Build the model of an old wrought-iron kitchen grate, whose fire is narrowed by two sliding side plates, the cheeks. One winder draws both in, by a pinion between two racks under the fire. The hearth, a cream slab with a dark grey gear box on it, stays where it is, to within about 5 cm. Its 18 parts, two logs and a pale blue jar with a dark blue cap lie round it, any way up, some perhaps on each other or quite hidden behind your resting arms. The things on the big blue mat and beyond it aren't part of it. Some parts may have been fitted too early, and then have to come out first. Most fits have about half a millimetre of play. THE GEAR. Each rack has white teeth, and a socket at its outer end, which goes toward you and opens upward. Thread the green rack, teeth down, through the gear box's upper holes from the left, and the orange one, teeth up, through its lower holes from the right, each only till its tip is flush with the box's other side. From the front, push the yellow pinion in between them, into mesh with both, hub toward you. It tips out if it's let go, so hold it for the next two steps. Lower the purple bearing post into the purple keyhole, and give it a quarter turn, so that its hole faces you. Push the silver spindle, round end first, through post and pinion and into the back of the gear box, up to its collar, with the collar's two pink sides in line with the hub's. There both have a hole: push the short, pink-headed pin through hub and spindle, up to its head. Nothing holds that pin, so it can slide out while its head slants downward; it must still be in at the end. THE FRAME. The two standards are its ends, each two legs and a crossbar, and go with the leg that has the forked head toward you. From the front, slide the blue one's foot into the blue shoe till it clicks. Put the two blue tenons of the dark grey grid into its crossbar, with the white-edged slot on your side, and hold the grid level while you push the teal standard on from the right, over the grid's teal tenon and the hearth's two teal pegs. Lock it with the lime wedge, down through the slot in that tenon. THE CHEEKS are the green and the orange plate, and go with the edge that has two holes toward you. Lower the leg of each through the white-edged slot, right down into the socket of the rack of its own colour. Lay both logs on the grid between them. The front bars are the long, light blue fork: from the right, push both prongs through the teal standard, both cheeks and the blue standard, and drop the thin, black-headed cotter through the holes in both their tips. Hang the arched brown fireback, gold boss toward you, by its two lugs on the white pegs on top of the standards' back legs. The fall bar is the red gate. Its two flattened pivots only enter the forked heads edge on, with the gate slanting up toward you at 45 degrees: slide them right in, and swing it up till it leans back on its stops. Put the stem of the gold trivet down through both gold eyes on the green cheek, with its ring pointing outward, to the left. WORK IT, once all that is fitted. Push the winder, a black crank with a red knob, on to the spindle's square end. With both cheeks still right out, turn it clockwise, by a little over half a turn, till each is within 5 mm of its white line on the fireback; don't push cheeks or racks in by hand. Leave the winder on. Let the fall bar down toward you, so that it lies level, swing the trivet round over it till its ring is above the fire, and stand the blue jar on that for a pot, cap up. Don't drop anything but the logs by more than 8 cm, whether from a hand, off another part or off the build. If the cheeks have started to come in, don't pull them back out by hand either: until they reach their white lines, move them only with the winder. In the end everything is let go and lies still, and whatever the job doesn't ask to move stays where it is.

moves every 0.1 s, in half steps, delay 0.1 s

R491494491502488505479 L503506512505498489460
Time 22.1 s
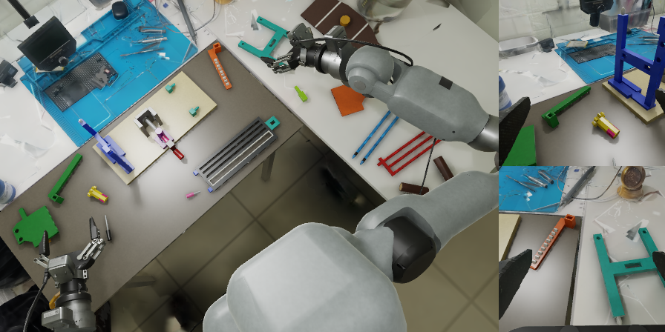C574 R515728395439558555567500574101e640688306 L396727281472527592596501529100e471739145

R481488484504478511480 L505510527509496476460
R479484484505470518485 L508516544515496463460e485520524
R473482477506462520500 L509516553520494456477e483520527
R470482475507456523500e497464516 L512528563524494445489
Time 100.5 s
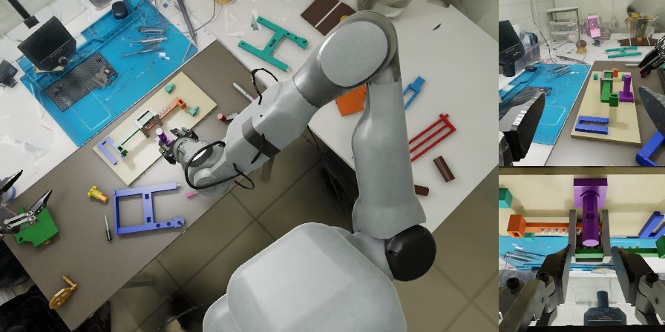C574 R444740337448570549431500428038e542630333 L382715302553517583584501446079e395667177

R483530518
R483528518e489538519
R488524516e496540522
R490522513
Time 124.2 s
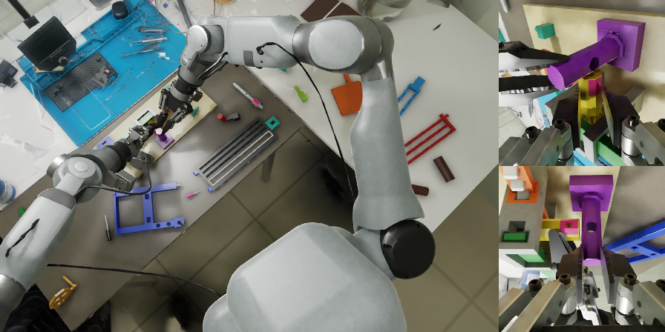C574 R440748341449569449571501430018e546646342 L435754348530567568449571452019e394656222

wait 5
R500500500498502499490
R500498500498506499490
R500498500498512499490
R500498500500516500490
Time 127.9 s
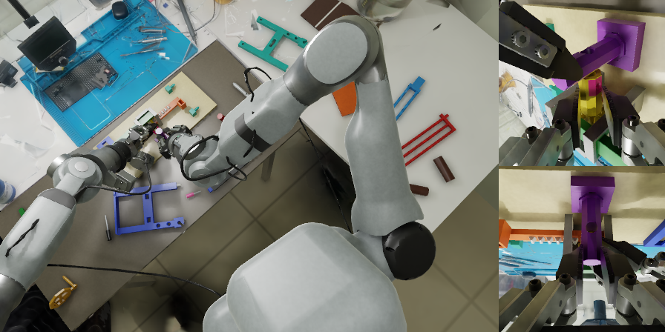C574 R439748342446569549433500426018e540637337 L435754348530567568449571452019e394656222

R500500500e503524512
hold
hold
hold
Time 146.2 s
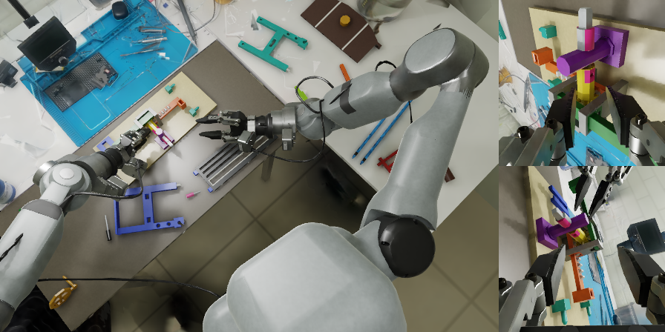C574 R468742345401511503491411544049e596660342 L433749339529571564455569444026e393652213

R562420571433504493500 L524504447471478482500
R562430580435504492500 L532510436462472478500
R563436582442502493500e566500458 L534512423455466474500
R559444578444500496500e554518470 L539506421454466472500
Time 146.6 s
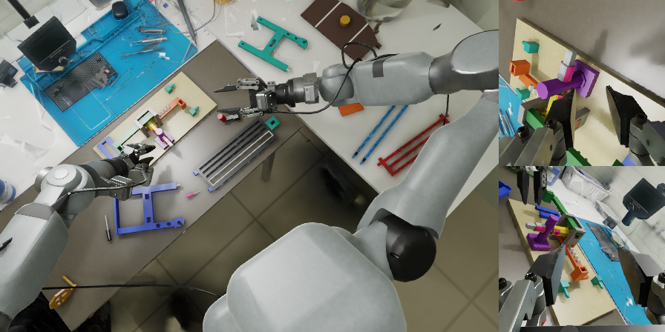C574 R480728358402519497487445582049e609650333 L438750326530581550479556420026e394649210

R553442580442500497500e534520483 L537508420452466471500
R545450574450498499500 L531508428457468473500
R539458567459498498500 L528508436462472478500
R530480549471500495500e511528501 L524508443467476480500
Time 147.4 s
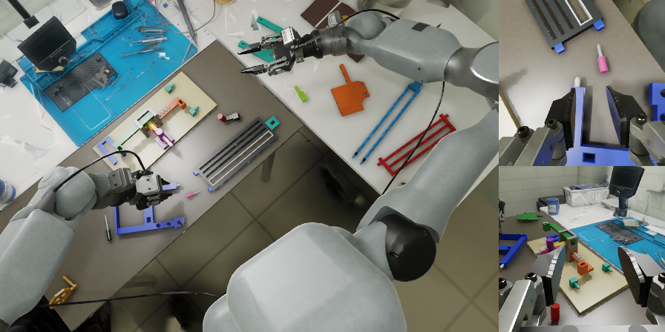C574 R495716376403518485484498599050e616657330 L450751302544588519527507404026e394647208

R501498507 L507506479488492492500
L505504485494496495500
L501504494
L499502497
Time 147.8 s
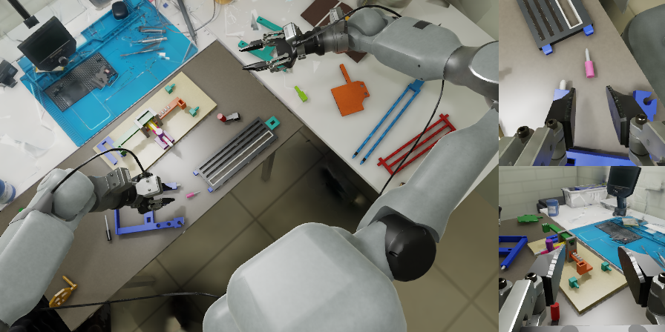C574 R495716377403517485484499599050e616657330 L451752299547587516531500405026e394648208

hold
hold
L502502496
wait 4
L510518502500496500515
L520534505500492500515
L528544502500492500511
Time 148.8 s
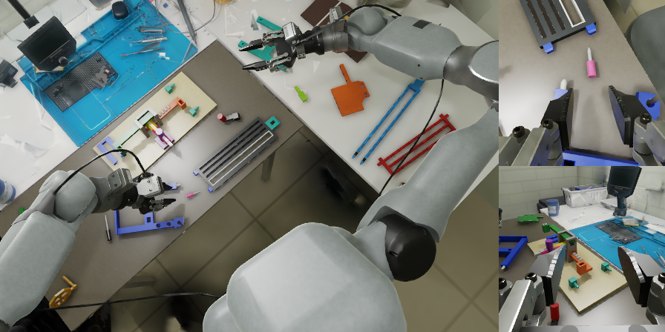C574 R495716377403518484484499599050e616657330 L452754300547587517534500406035e394649209

L532544502500494500500
L528540502
L522534504498498499500
L515528505
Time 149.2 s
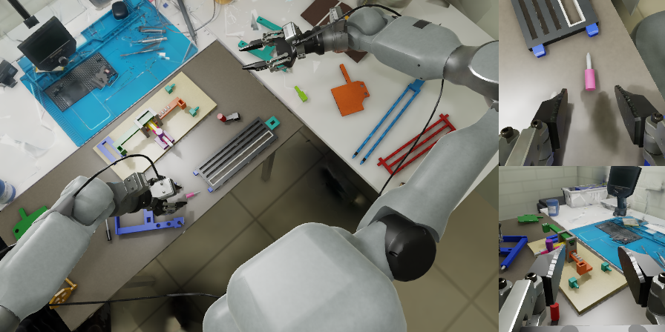C574 R495716377403518484484499599050e616657331 L457763301546587519538500407041e393652213

L513522506
L511516505
L508510506
L506504507
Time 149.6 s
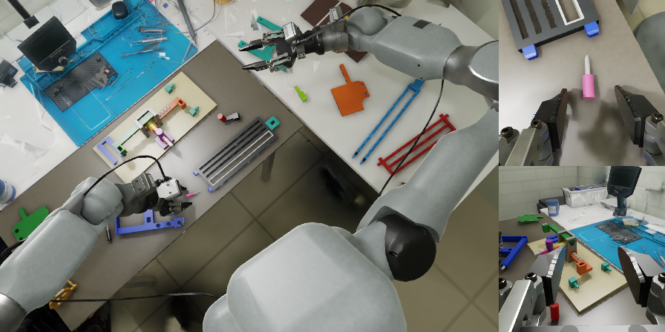C574 R495716377403518484484499599050e616657331 L459767301546587519538500408041e393654216

L502500505
L500498504
L500498504
L500498504
L500498504
L500498504
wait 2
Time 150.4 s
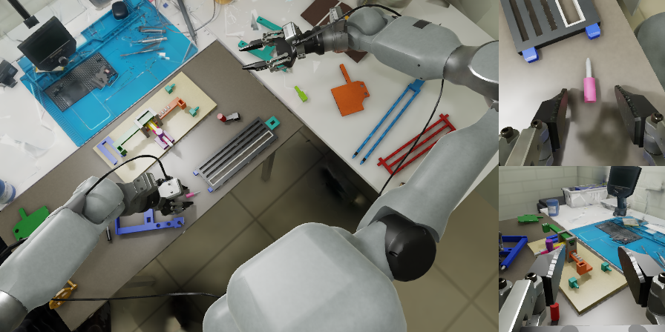C574 R495716377403518484484499599050e616657331 L460767302546587519538500408041e393654217

hold
L500500500500500500460
L500500500500500500460
L500500500500500500471
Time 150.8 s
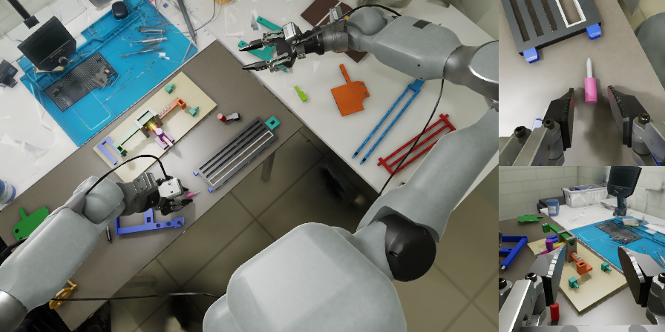C574 R495716377403518484484499599050e616657331 L460767302546587519538500408019e393654217

L500500500500500500491
L500500500500500500492
L500500500500500500492
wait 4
L498476499
L498454499500502500492
L475438526518494508492
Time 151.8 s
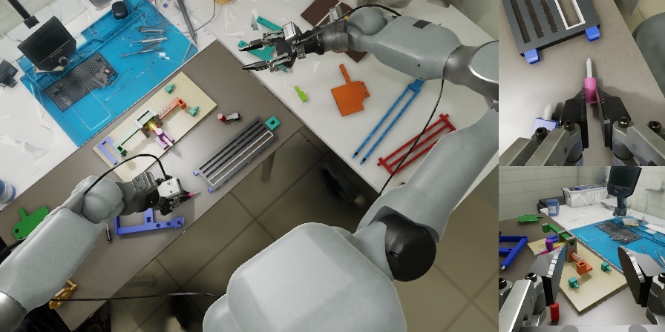C574 R495716377403518484484499599050e616657331 L460765302546587518538500407009e393653215

L451436548536484517492
L435448564549478523492
L428464574554474527492
L433486568545476526492
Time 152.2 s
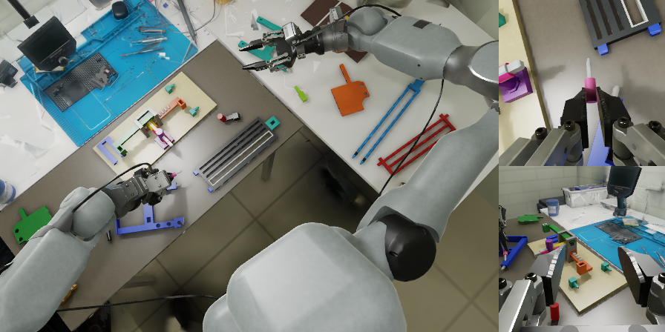C574 R495716377403518484484499599050e616657331 L447753315529582549547532418009e393652203

L443500562540480523492
L450512554534484518492
L458522542528488511492
L465520537521494507492
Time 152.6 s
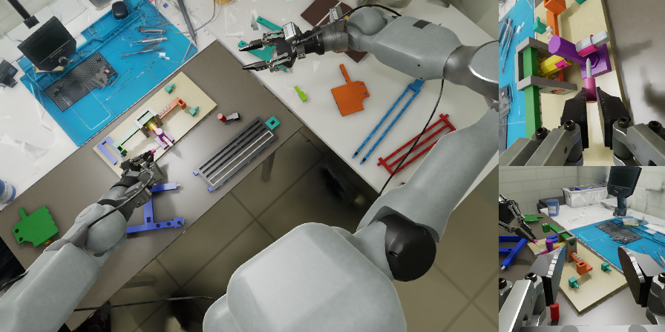C574 R495716377403518484484499599050e616657331 L434751330508566575550563440009e392658201

L469520528514494504492
L476512524512496503492
L481510518510498502492
L489504508
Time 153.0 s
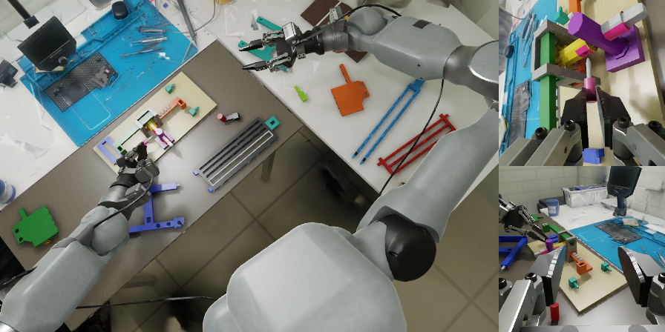C574 R495716377403518484484499599050e616657331 L429754336503557582549571449009e391662204

L496504500
hold
hold
L504502500
L509502500500502500492
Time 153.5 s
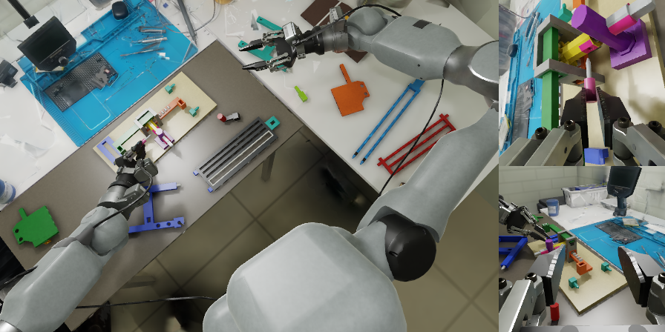C574 R495716377403518484484499599050e616657331 L428754337503555583549572451009e390663205

L509502500
L508502502
L507502503
L506500505
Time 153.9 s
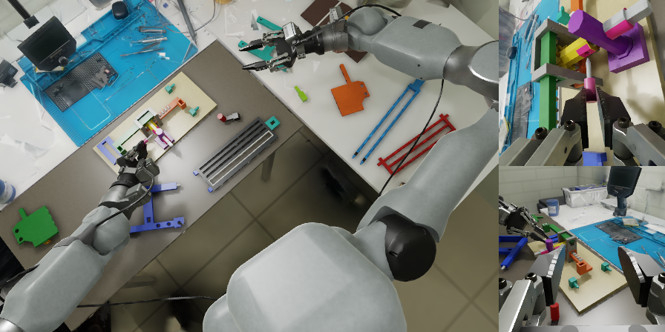C574 R495716377403518484484499599050e616657331 L429754337503555583549572450009e390663206

L506500507
L506500507
L504500506
L503500504
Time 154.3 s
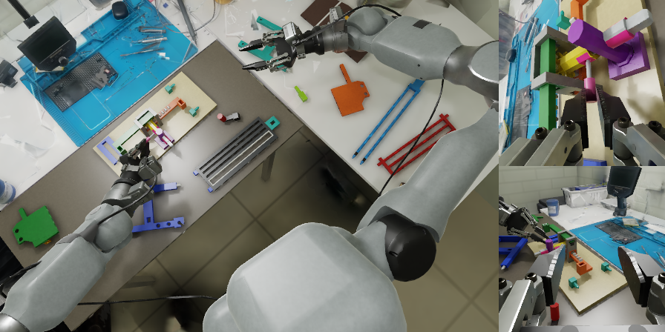C574 R495716377403518484484499599050e616657331 L431754338504555583549572450009e390663207

L503500504
L503500504
L503500504
L503502504
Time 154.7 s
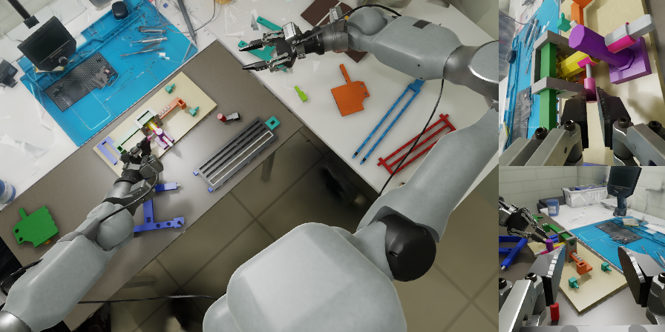C574 R495716377403518484484499599050e616657331 L431754339504555583549572450009e390663209

L504502506
L507500508
L507500508
L507500508
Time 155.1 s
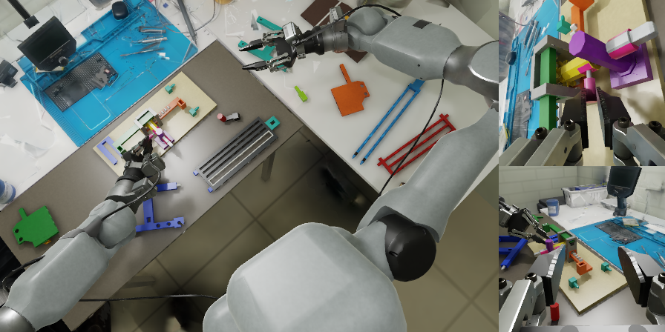C574 R495716377403518484484499599050e616657331 L433754340504555583549572450009e391663210

L503502504
L501500503
L501500503
L503500504
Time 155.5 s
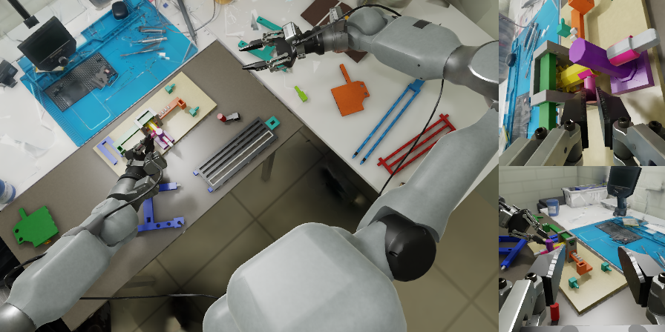C574 R495716377403518484484499599050e616657331 L434754341504555583549572450009e391663212

hold
L501502503
hold
hold
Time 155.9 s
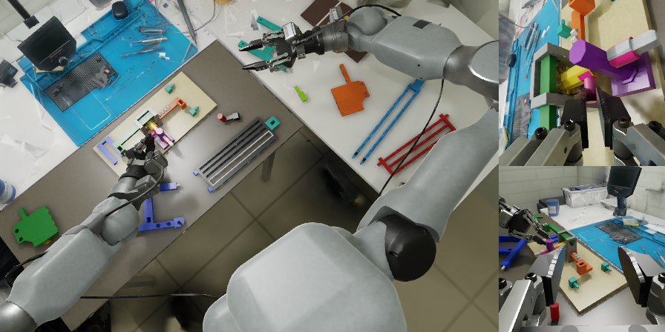C574 R495716377403518484484499599050e616657331 L434754342503555583549572450009e391663212

hold
hold
L500500500500500500524
L500500500500500500524
L500500500500500500519
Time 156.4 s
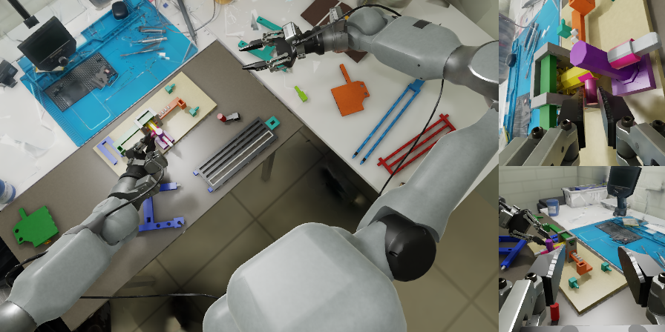C574 R495716377403518484484499599050e616657331 L434754342503555583549572450020e391664213

L500500500500500500505
hold
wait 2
L499494493
L499490484
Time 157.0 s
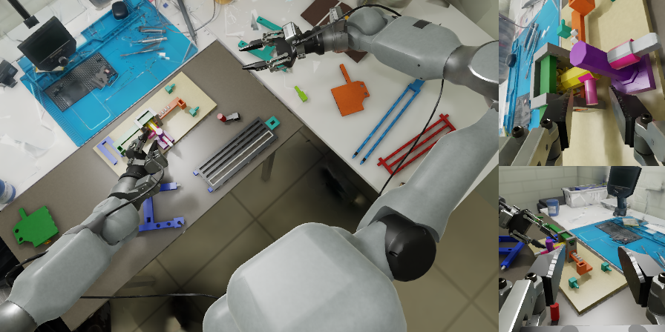C574 R495716377403518484484499599050e616657331 L434754342503555583549572450031e391663212

L499484473
L499482464
L501480465
L501480465
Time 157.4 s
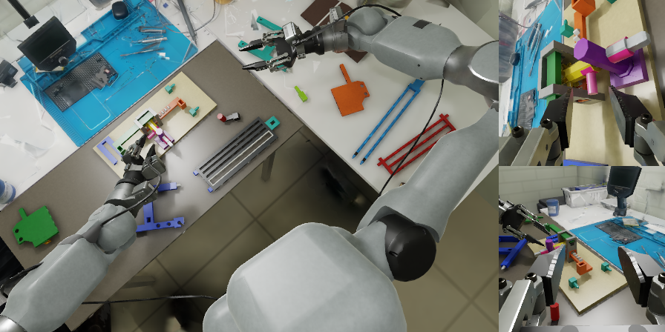C574 R495716377403518484484499599050e616657331 L433751337503555583549572451031e391662206

L504490478
L502498492
hold
hold
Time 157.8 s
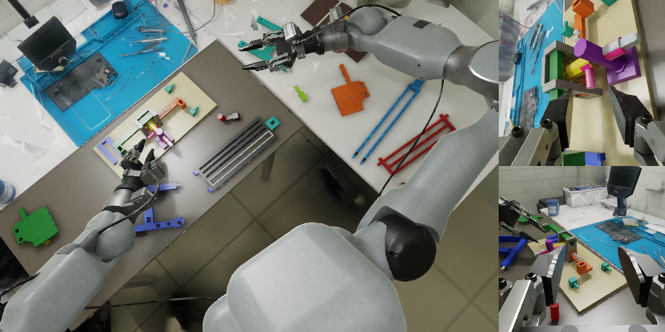C574 R495716377403518484484499599050e616657331 L433749334503555583549572451031e391661202

hold
Le504474515
Le510448531
Le515438540
Le515448534
L496500498
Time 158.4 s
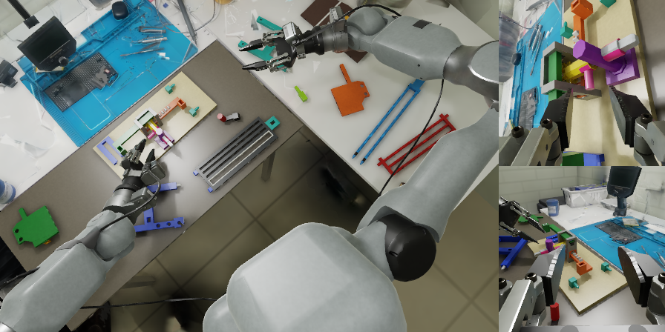C574 R495716377403518484484499599050e616657331 L434749334504555583549572450031e392655206

L495498497
L496498498
hold
hold
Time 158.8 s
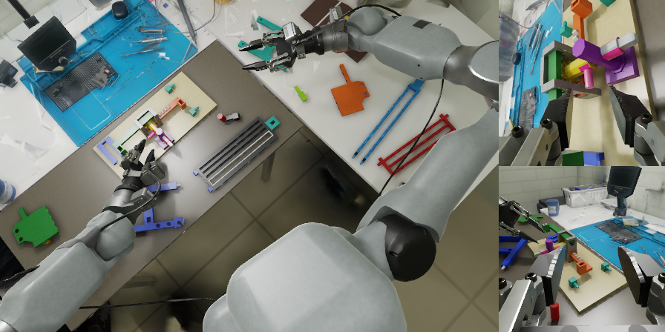C574 R495716377403518484484499599050e616657331 L434749333504555583549572450031e393652208

hold
hold
hold
hold
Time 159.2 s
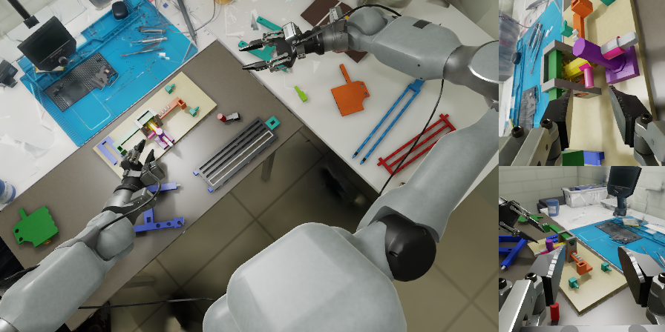C574 R495716377403518484484499599050e616657331 L433749333503555583549572450031e393651208

hold
L501496478503492488538
L501492454507486479538
L502500424510478465526
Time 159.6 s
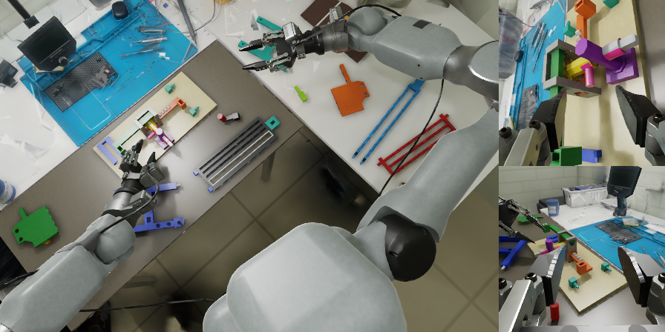C574 R495716377403518484484499599050e616657331 L433748331503553585554570454052e393653203

L504506407510472454508
L497528388505466443500
L491538381501464436500
L493542393497462439500
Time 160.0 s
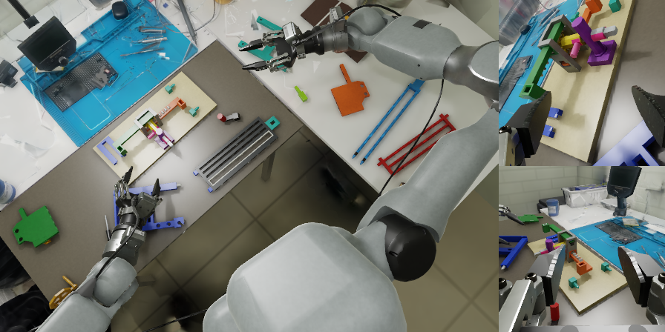C574 R495716377403518484484499599050e616657331 L433750311502547588584548472069e396666177

L496532410499462446500
L504518429500466458500
L504512444498466466500
L510506460498474475500
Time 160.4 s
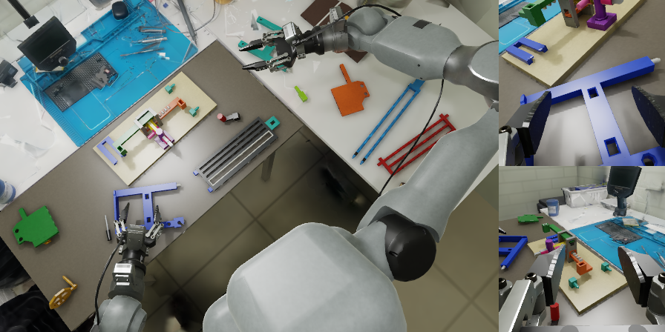C574 R495716377403518484484499599050e616657331 L431755294496548588599514497069e411682148

L510504469498480481500
L507506475498484486500
L508504477499486488500
L504504486499492493500
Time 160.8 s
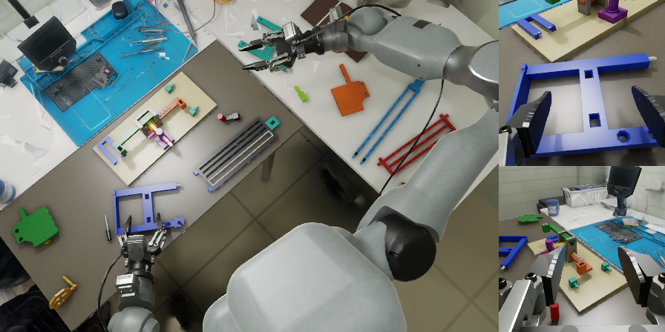C574 R495716377403518484484499599050e616657331 L433756288489550586599502511069e419686141

L504502495
hold
hold
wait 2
L497512516499500502486
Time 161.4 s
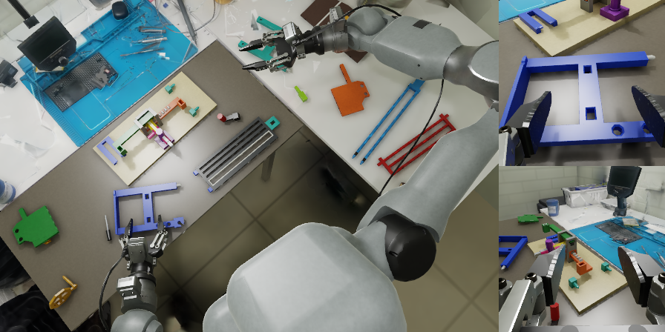C574 R495716377403518484484499599050e616657331 L433756287489550586599500513069e419686141

L494520532499500502486
L494526541496502503491
L492532540e543624485
L495520548e555638481
